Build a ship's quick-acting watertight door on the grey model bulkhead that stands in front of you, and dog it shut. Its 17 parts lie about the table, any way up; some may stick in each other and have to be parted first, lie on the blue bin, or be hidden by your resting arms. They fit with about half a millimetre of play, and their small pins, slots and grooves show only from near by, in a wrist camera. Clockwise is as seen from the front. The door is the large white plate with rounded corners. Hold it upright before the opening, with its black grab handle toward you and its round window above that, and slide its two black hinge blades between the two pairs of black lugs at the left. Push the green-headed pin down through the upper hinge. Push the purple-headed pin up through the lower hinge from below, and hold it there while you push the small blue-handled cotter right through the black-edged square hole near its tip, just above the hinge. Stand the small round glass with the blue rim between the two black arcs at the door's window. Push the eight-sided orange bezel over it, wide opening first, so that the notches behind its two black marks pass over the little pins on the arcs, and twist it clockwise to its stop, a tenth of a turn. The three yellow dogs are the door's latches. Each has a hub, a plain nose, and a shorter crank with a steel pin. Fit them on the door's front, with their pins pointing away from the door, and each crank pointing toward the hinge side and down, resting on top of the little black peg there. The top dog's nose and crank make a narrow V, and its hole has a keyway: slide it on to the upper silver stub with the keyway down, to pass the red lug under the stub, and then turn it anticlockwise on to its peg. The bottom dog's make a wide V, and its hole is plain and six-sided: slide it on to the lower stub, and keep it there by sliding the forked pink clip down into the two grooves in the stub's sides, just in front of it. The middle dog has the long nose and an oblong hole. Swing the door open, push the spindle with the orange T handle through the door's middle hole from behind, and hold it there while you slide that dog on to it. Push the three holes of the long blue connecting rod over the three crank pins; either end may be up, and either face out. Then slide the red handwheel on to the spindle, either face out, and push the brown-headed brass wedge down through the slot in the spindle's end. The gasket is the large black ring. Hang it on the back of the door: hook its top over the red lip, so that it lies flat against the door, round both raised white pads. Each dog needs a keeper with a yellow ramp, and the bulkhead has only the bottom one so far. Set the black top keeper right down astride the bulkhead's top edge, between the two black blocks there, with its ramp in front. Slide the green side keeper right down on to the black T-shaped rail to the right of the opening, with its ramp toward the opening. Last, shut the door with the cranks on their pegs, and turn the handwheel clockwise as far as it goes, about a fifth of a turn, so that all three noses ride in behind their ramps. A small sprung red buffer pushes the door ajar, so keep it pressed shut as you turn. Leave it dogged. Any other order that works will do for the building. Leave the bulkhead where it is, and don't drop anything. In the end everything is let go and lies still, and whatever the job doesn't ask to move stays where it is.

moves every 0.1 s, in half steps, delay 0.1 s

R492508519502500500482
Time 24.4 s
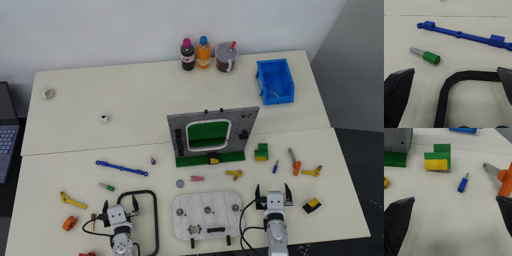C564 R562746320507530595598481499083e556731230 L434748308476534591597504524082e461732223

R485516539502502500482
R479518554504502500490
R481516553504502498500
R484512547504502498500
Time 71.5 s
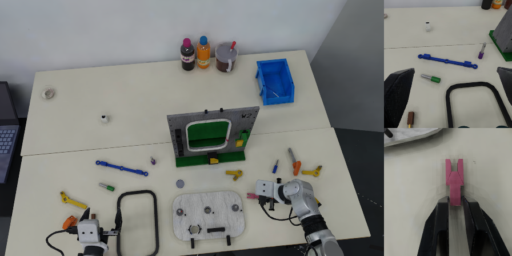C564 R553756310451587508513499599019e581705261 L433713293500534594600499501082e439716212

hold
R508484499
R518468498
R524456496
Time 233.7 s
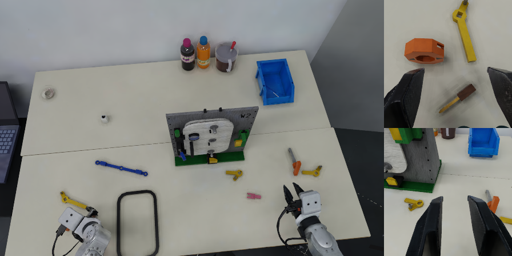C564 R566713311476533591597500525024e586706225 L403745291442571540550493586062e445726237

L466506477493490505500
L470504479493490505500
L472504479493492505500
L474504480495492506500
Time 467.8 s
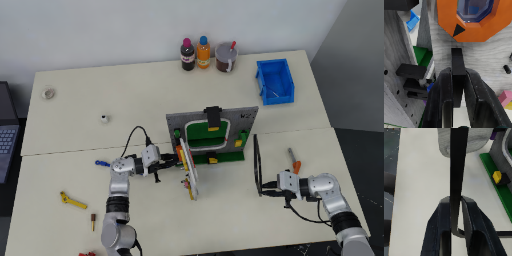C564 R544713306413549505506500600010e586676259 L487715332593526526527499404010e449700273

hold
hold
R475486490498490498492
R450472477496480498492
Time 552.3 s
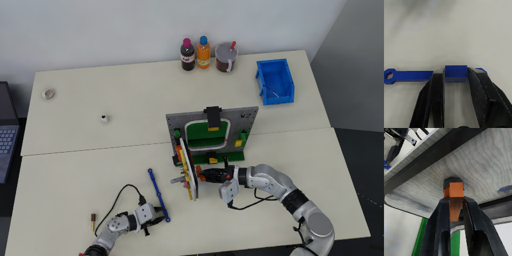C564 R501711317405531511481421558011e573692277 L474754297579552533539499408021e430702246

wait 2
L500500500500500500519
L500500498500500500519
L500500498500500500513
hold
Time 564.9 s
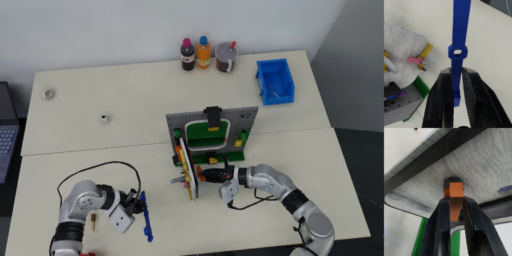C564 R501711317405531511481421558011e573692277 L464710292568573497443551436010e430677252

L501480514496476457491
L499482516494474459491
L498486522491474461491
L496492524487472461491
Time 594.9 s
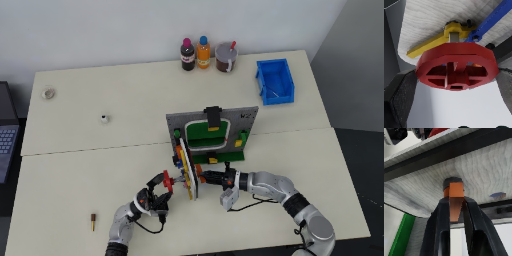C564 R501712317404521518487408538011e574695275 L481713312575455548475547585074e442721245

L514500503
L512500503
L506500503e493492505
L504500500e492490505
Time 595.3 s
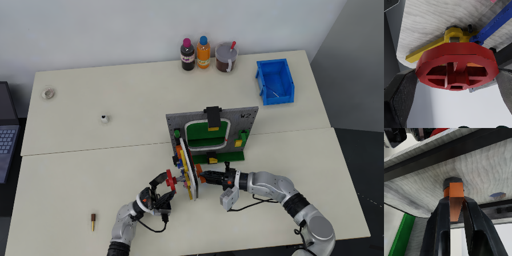C564 R501712317404521518487408538011e574695275 L482713313576455548474546585074e442721246

hold
hold
hold
hold
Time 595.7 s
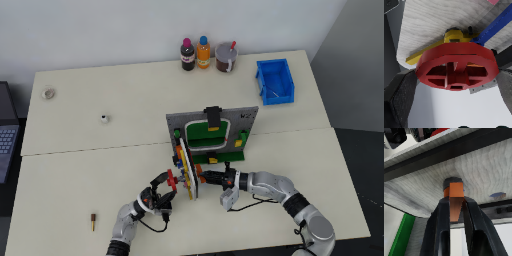C564 R501712317404521518487408538011e574695275 L483713313576455547474546585074e441720246

L504500502
L510500503
L514500503
L516500505
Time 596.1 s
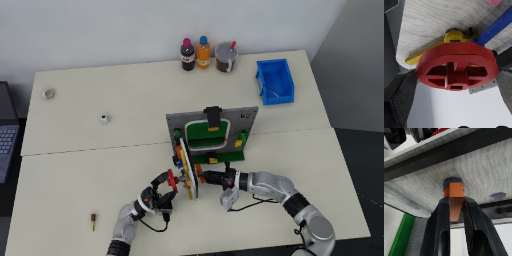C564 R501712317404521518487408538011e574695275 L483713313575455548475547585074e442720247

L518500506
L520500506
L514500503
L510500503
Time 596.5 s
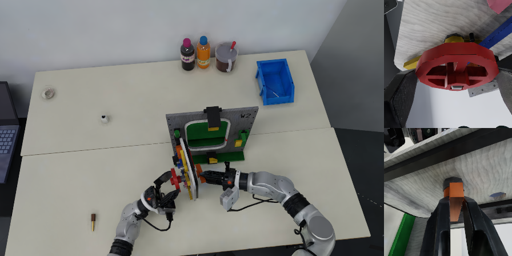C564 R501712317404521518487408538011e574695275 L485713314575454548475547584074e442721247

L508498501
L508498501
L506498501
L506500501
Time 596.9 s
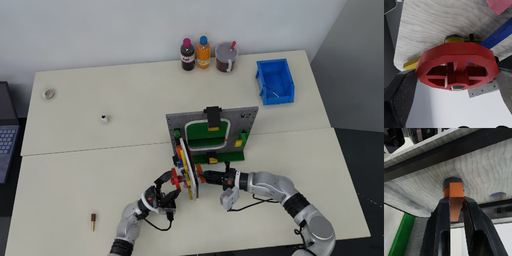C564 R501712317404521518487408538011e574695275 L486713314575454548475547584074e443721247

L504500500
Le496494504
hold
hold
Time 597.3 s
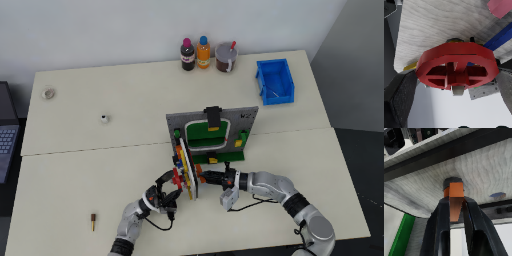C564 R501712317404520518487408538011e574695275 L487712314576455547474546585074e443721248

hold
hold
L504500502498500498490
L510500503
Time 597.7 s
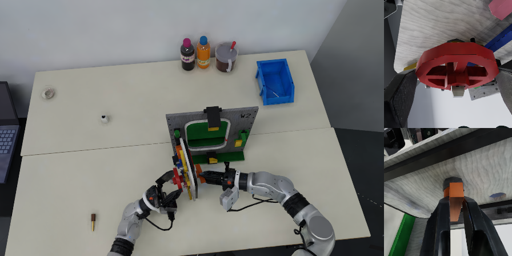C564 R501712317404520518487408538011e574695275 L487712314576455547475546585074e443720248

L516502505
L516500505
L512500503
L510500501
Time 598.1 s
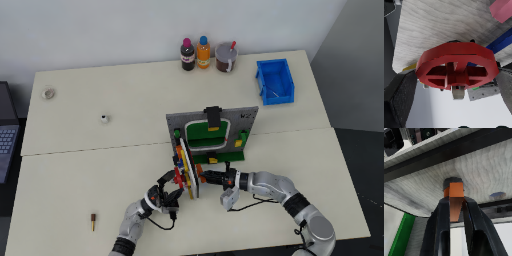C564 R501712317404521518487408538011e574695275 L488713314575454548475547584074e443721248

L508500501
L508500501
L506500501
L506500501
hold
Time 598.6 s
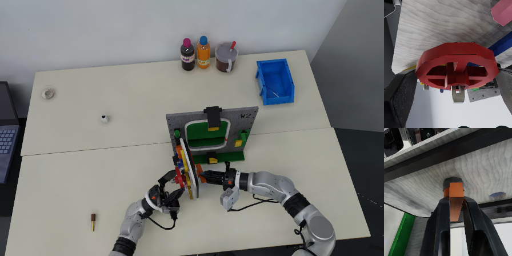C564 R501712317404521518487408538011e574695275 L489713315575454548475547584074e443721249

hold
hold
hold
L500500500500500500514
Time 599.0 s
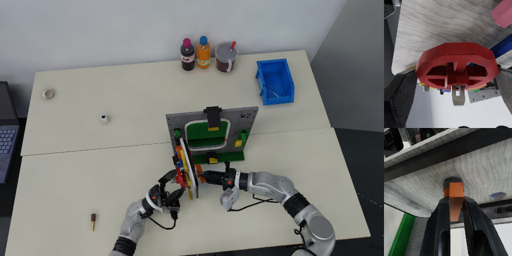C564 R501712317404521518487408538011e574695275 L489713315575454548475547585074e443721249

L500500500500500500510
L500502500500500500507
hold
L487510493
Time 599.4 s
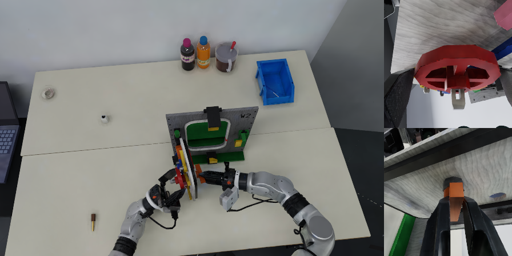C564 R501712316404520518487408538011e574695275 L489712315575454548475547585081e444721249

L479516488
L473518488
L478510494
L480510494
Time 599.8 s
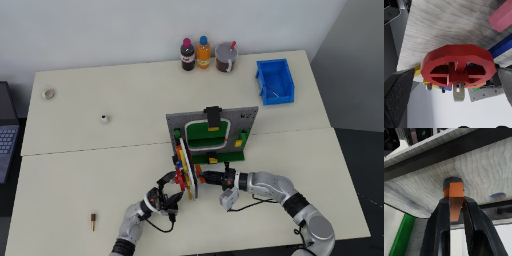C564 R501712317404520518487408538011e574695275 L487714313576454547476546585081e443721248

L480510494
L478512494
L478510494
L478510494
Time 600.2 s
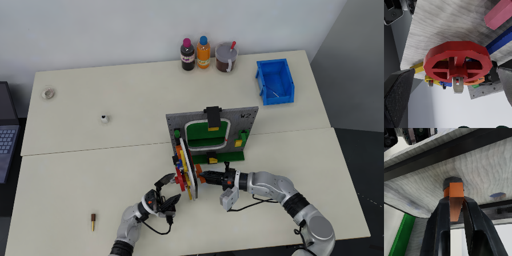C564 R501712317404521518487408538011e574695275 L486716311576455546476546585081e442721247

L478508496
L482506498
L486504501
L490502501
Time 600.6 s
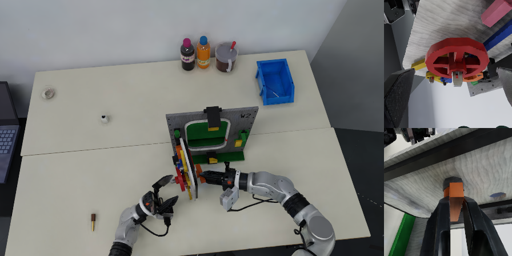C564 R501712317404521518487408538011e574695275 L484716310576455546476546585081e442721246

L490502501
L490502501
L494502501
L496502502
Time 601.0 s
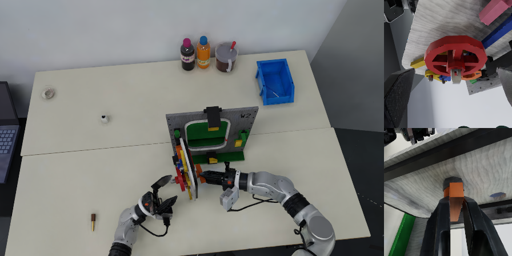C564 R501712317404521518487408538011e574695275 L483717310576454547475546585081e442721246

Le494494503
hold
hold
hold
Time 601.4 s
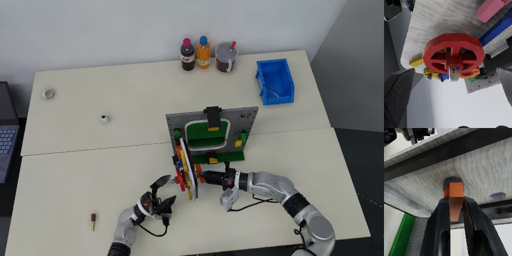C564 R501712317404521518487408538011e574695275 L482717310575454548474547585081e441720246

hold
hold
L482514496487498509460
L464530493475494516460
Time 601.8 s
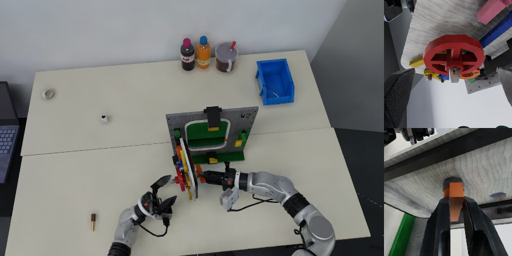C564 R501712317404521518487408538011e574695275 L481718311576456549473548584068e439718244

L455532488466492523460
L453524486466488525478
L451518486468488525491
L451516486468488523500
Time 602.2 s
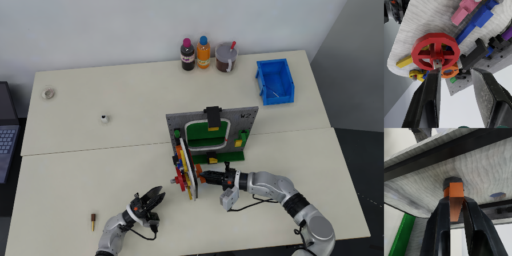C564 R501712317404521518487408538011e574695275 L473723308577478560461557572028e433712239

L449516487468486523500
L449516487468486525500
L449516487470486525500
L445516487469486527500
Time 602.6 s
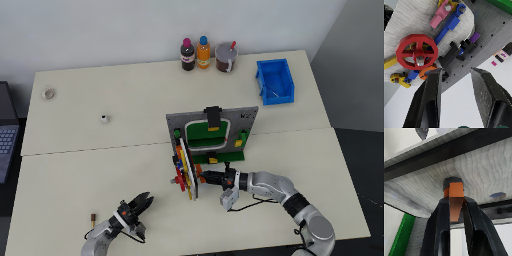C564 R501712317404521518487408538011e574695275 L463727305574504567445562556027e427701234

L443518487469484527500
L441520487467484527500
L441520487467484527500
L439522487467484527500
